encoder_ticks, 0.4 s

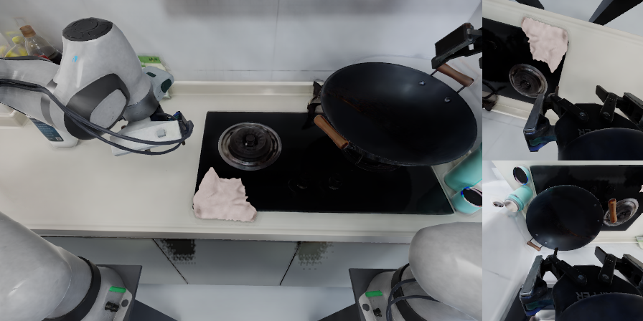R joints -1 -62 -7 -159 -4 126 -6, 356 -406 388, 49 1 -87, -1 100 0, 88. L joints -26 -31 1 -168 2 148 -41, 329 205 163, 16 -7 -98, -24 96 -11, 88. Camera -104 -1 692, 59 2 -80, 2 -100 -1
2038,1344,1964,245,2007,3484,1985,88,1751,1696,2065,137,2065,3727,1585,88

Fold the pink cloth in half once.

2038,1344,1964,245,2007,3484,1985,88,1609,1875,2026,102,2045,3844,1348,88
